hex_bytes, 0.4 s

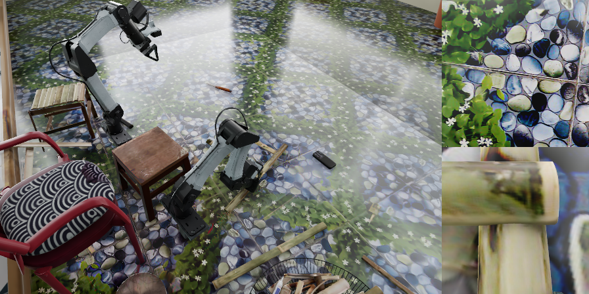R 155 1058 830, 45 69 57, 78 0 -62, 31. L -323 610 1217, 36 89 29, 62 1 -78, 98. Camera 1072, 0 71 71, 100 0 0

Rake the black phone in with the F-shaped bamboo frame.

9328026CE8007FD7FFFFF800800800800800800000
